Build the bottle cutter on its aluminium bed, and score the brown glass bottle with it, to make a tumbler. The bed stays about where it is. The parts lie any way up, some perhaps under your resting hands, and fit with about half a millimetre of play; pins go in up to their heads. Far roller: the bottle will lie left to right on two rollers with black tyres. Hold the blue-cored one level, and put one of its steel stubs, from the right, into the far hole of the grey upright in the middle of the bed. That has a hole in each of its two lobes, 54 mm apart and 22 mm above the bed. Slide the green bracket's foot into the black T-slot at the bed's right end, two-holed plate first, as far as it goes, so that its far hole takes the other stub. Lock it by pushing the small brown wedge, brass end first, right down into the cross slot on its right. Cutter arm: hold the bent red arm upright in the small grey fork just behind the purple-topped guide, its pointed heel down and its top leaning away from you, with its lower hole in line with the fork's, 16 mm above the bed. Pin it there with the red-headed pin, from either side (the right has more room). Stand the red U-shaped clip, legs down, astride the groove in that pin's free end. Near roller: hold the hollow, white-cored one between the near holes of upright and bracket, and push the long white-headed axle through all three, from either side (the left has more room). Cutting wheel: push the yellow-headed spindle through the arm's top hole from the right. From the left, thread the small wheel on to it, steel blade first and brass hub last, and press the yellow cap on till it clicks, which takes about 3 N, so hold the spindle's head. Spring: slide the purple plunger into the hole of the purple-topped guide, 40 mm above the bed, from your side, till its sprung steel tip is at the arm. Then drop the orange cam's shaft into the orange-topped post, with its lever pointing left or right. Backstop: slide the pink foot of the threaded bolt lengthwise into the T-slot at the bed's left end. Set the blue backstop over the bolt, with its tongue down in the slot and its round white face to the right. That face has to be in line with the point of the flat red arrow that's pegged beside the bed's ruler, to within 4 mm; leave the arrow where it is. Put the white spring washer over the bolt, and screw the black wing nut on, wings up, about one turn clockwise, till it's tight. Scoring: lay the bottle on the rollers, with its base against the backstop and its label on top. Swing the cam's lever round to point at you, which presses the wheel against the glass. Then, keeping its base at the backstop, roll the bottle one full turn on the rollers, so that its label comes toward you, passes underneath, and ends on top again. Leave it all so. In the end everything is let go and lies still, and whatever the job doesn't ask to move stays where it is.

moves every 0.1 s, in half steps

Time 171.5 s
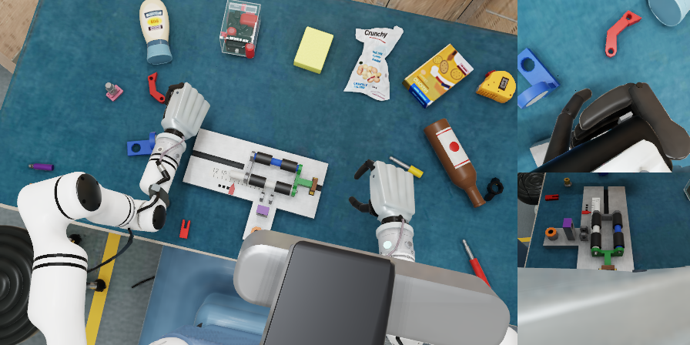C579 R556737286434572519528500596036e607666217 L456766338473594521556497583030e434677273

R637498452495500487500 L486548519509510521500
R623486443497498488500 L494534501502504510500
R615482436497498488500 L496512499
R607482436496500489500 L497500503
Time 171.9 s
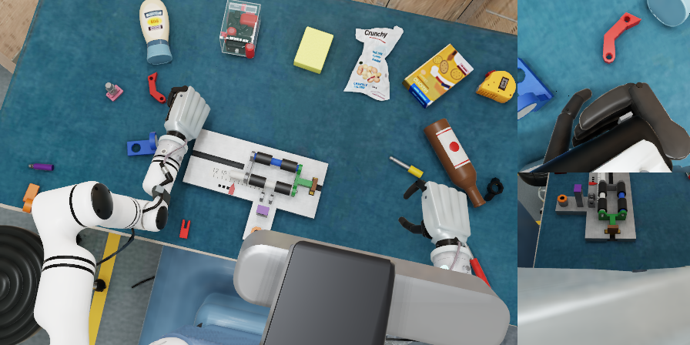C579 R579734276437576518527500596036e613650197 L455771339467591524559500581030e436683271

R601482439495500487500
R606488451496498489500
R616498459496498489500
R621504462495500487500
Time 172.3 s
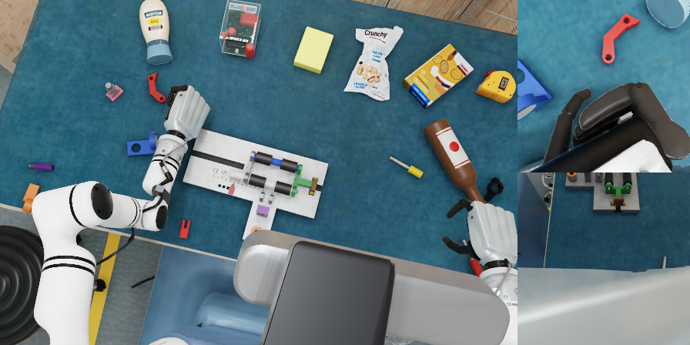C579 R599732267441579516527500596036e611639185 L455771340467591524559500581030e436683271

R610502462497500488500
R588502471498498490500
R569502477498498492500
R534502489
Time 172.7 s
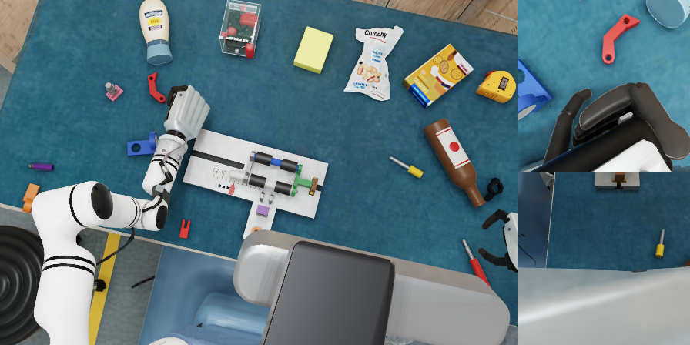C579 R614733262444581515526500597036e611637181 L455771340467591524559500581030e436683271

R517502492
hold
hold
hold
L485498516
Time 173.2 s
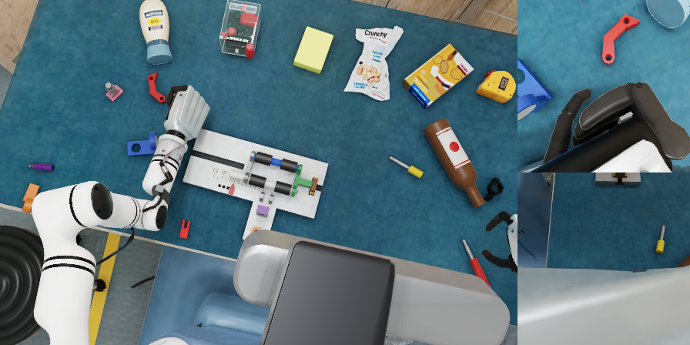C579 R615733261444582515526500597036e610637181 L455771340468591524559500581030e436683271

L467496530
L471494525
L476496522
L478500521
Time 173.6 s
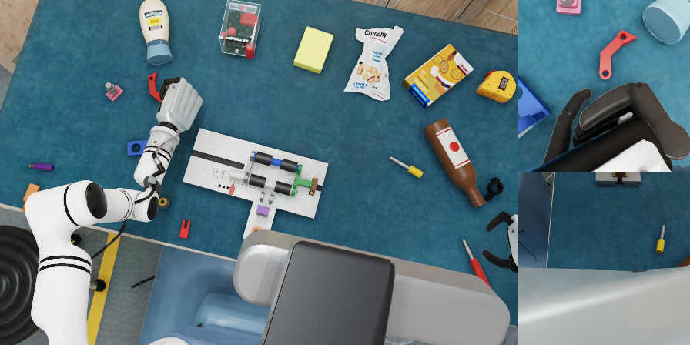C579 R615733261444582515526500597036e610637181 L450771345468592524559500581030e434682272

L471498525
L478498519
L486498511
L491504506
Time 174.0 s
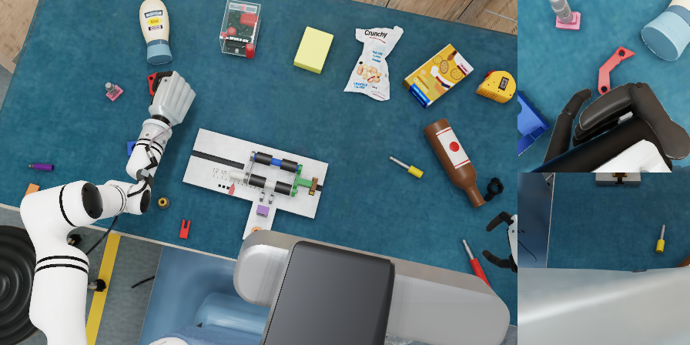C579 R615733261444582515526500597036e610637181 L447771348467591524559499581030e432683271

L495512505
L496516501
L496516501
L495514503
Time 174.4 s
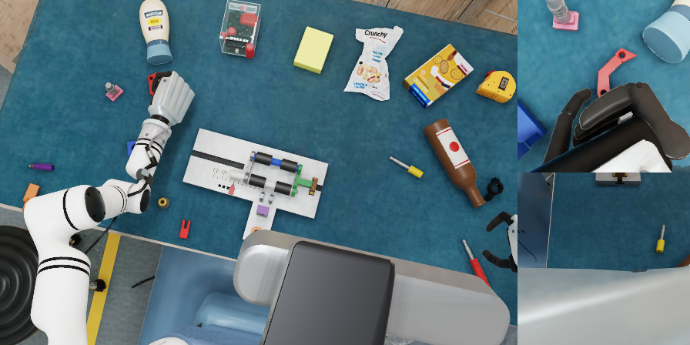C579 R615733261444582515526500597036e610637181 L446773349467591524559499581030e432685270

L496512501
L498506500
hold
hold
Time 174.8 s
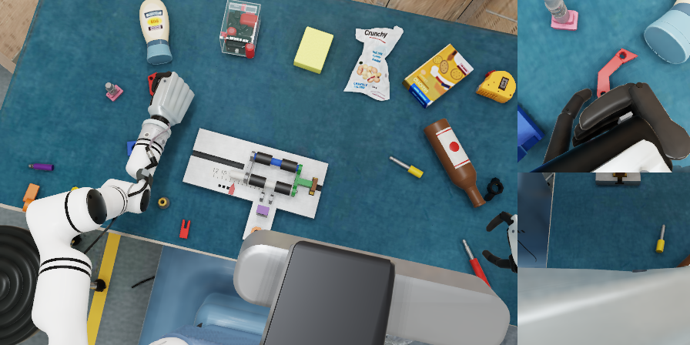C579 R615733261444582515526500597036e610637181 L446775349467591524559500581030e433687269

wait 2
L500506498
L500510498
L500514498
L500512500
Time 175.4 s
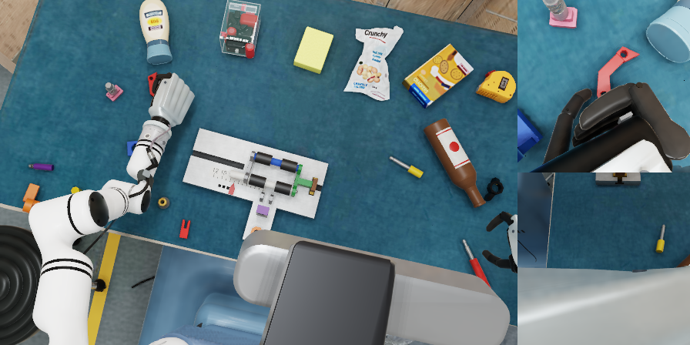C579 R615733261444582515526500597036e610637181 L446776349467591524559499581030e433688269

L500512500
L500512500
L500508500
hold
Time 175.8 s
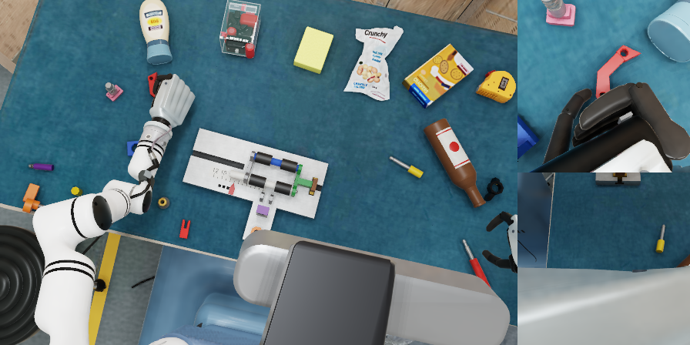C579 R615733261444582515526500597036e610637181 L446778349467591525559499581030e433690267

L500500500
hold
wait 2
L500500500500500500473
L500500500500500500473
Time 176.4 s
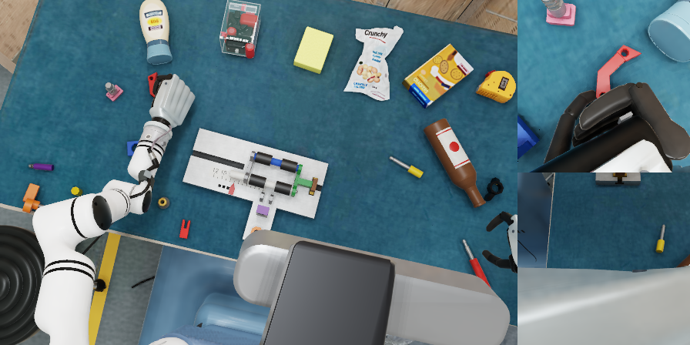C579 R615733261444582515526500597036e610637181 L445778349467591524559500581016e433691267

L500500500500500500487
L500500500500500500487
L500500500500500500487
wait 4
Le474508491
Le449518480
hold
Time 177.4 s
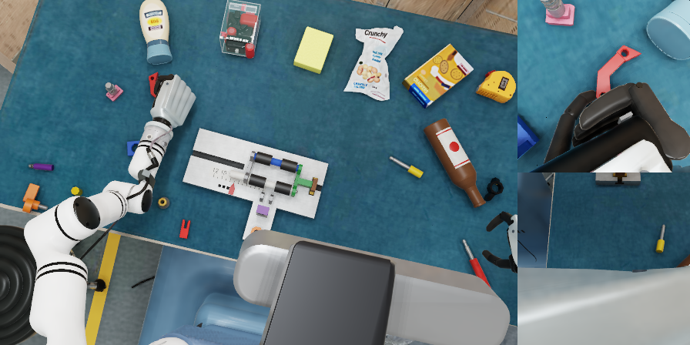C579 R615733261444582515526500597036e610637181 L446778349467591525559500580016e428692266

hold
hold
hold
L500472500
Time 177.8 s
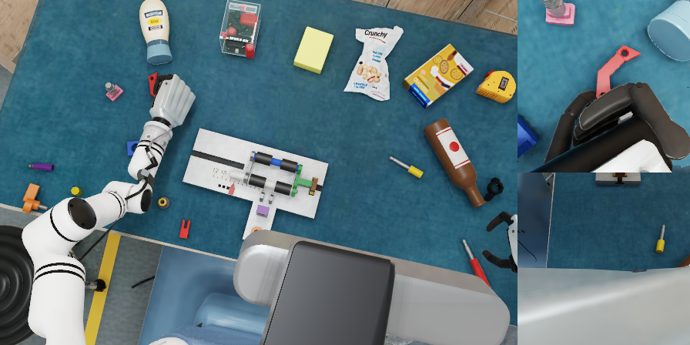C579 R615733261444582515526500597036e610637181 L446778348467591524559500581016e426690266

L500444500
L508408500494492489490
L517392492482484481490
L531388483474478473490
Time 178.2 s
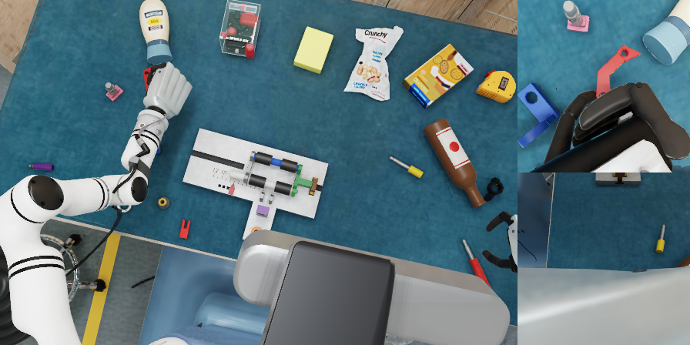C579 R615733261444582515526500597036e610637181 L447761347473595513553504585016e421672271

L541396473467474468490
L562422454460472466490
L578442442459468464490
L587472430455468461490
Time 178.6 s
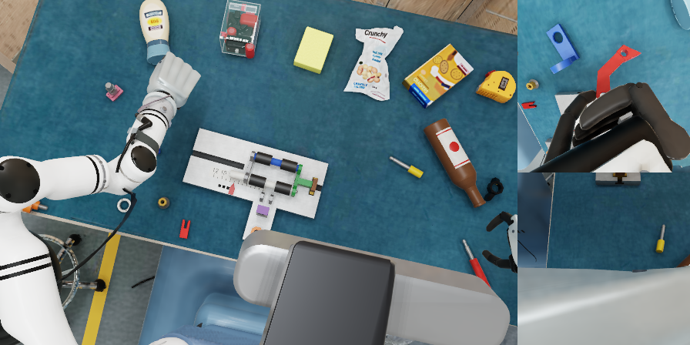C579 R615733261444582515526500597036e610637181 L459747336497598482537518591016e424649273

L586486432455466461490
L582494433455466461490
L580494436455466461490
L578496436455464461490
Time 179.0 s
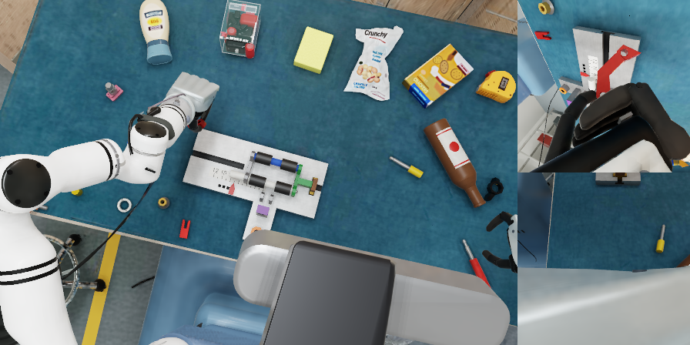C579 R615733261444582515526500597036e610637181 L476746322531583454523540589016e431641273

L583496437454464459490
L586498432455464461490
L589498430452462459490
L588500426456468465490
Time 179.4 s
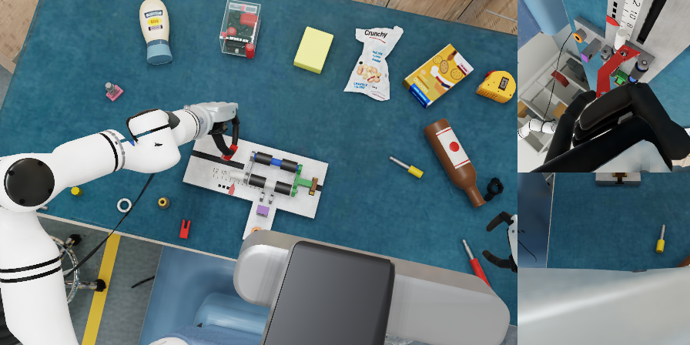C579 R615733261444582515526500597036e610637181 L493746308562554443517562577016e431643273

L584500427460470468490
L579502430468476474490
L572506433473482479490
L549516453485492489490
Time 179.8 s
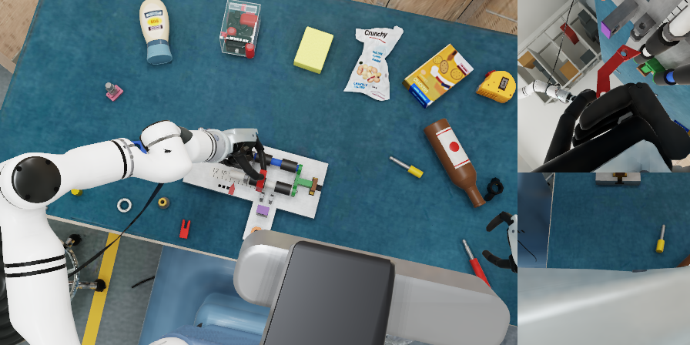C579 R615733261444582515526500597036e610637181 L508746295579529446517574565016e432648275

L531526471495498495490
L510524490
L501518494
L500510500
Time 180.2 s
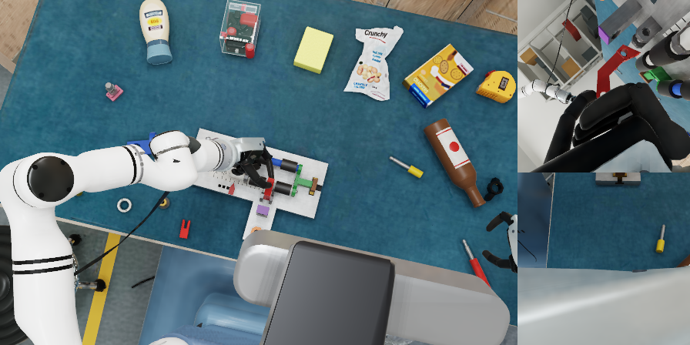C579 R615733261444582515526500597036e610637181 L511750293580527446518574564016e434651275

L498510500
L498506500
L498504500
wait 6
L498504498
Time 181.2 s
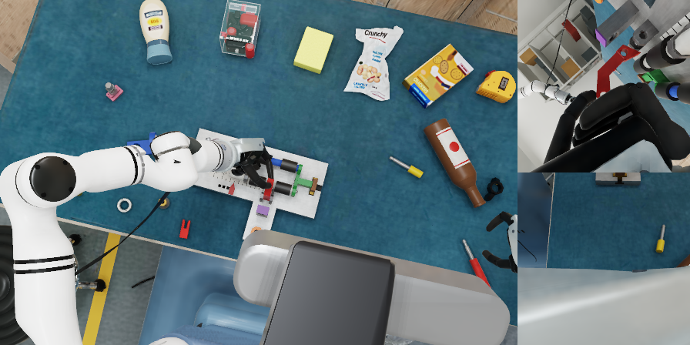C579 R615733261444582515526500597036e610637181 L510751293580527446518574564016e435651275

L497506497
L499506496
L501508496
L502508498
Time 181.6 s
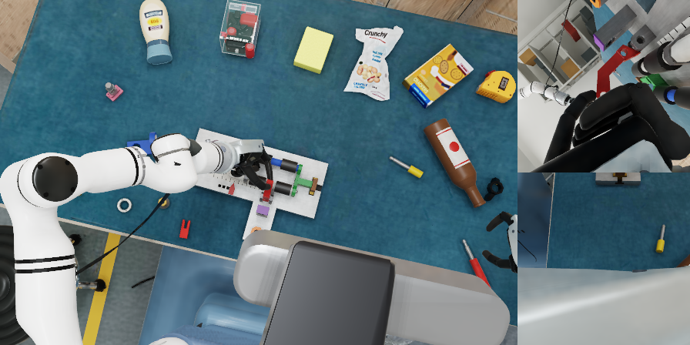C579 R615733261444582515526500597036e610637181 L510753292580528446518575564016e435652276

L500508500
L500508502
L500508500
L500508500
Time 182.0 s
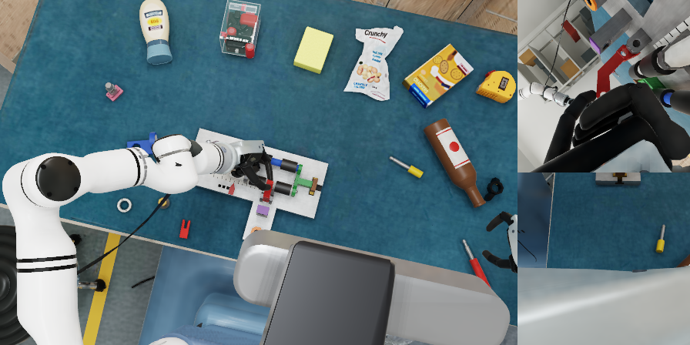C579 R615733261444582515526500597036e610637181 L510754292579528446518575564016e435653276

L500508500
L500508500
L500508500
L500508500
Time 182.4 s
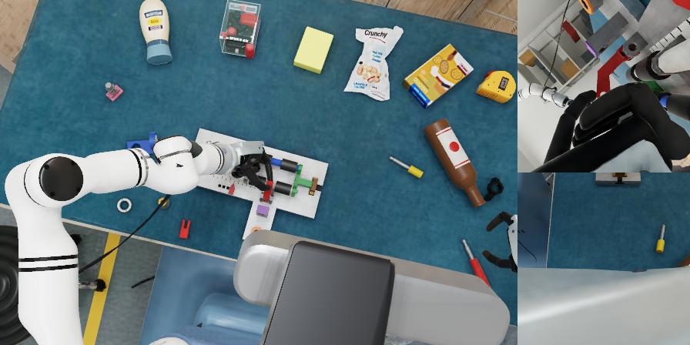C579 R615733261444582515526500597036e610637181 L510756292579528446518574564016e436655276

L500508500
L500508500
L500508500
L500508500
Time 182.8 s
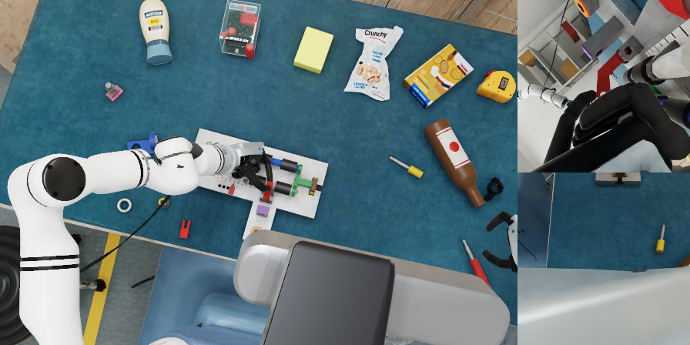C579 R615733261444582515526500597036e610637181 L510757292579528446518574564016e436656276

L500508500
L500508500
L500508500
L500500500
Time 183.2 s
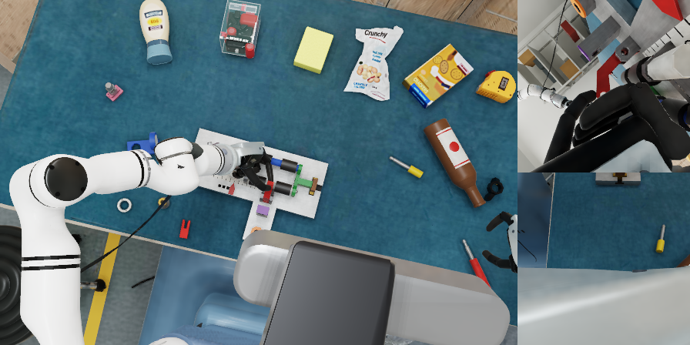C579 R615733261444582515526500597037e610637181 L511758293580527446518574565016e436657276

L500500500
L498498500
L498498500
hold
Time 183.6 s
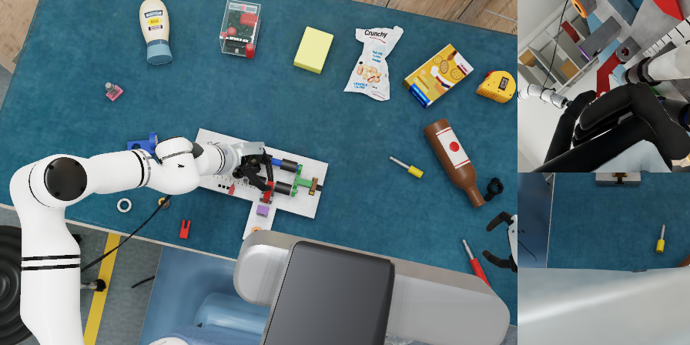C579 R615733261444582515526500597037e610637181 L511758293579527446518574564016e436657276

hold
L498498500
L498496498
hold
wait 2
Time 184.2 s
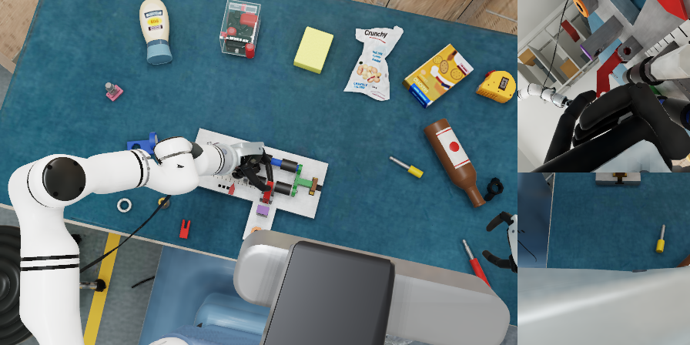C579 R615733261444582515526500597037e610637181 L510757292580527446518575564016e436656276

hold
R502480498
R503460495
R521498475500514498487
R535548456497528497487
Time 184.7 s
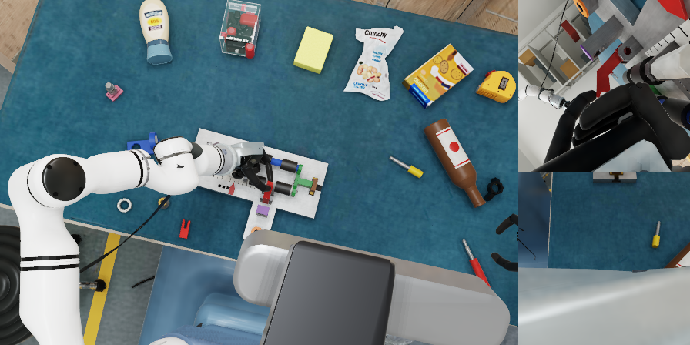C579 R619731258448583518531499595031e609635180 L510757292580527446518575564016e436656276

R532580442495550503494
R526582447497560503500
R519580453499566504500
R519578455498566502500
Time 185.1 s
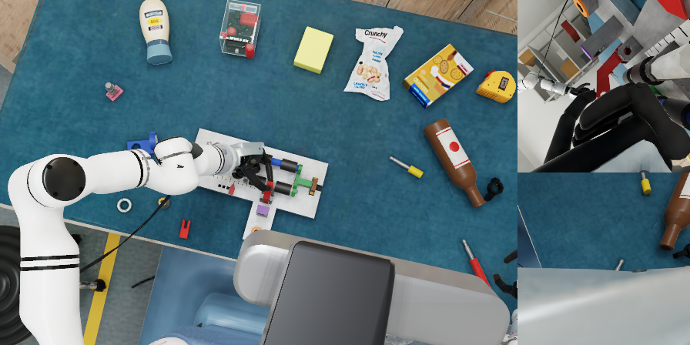C579 R627747247461586534567501574027e613651177 L510757292580527446518575564016e436656276

R518580459500564502500
R518584461500564500500
R512586471498552500500
R507584484500540500500
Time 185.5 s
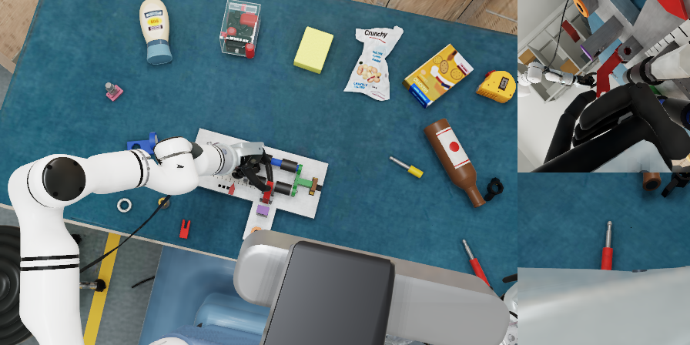C579 R632763240479586545591501542027e613673181 L510757292580527446518574564016e436656276

R503570493500520500500
R498558498
R497530503
R494512501
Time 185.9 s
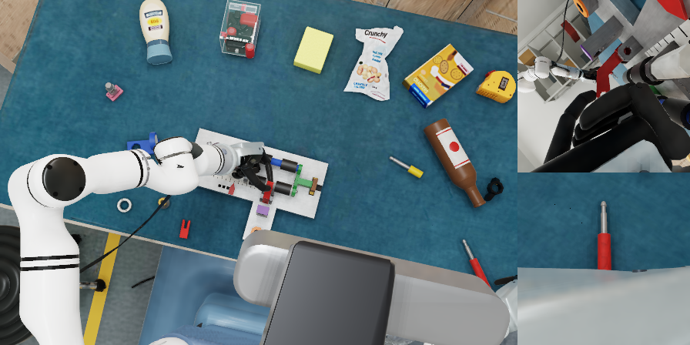C579 R632772239481587546593501536027e610683183 L510757292580527446518574564016e436656276

hold
hold
hold
R498508502
R498512502
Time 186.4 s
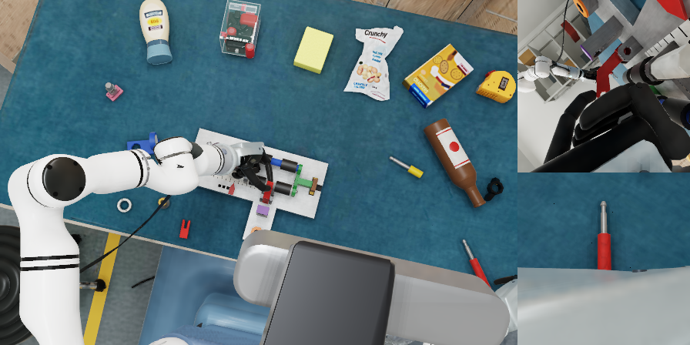C579 R632773239481587547593500536027e610684183 L510757292580527446518574564016e436656276

R499516504
R497516505
R497514503
R497514503
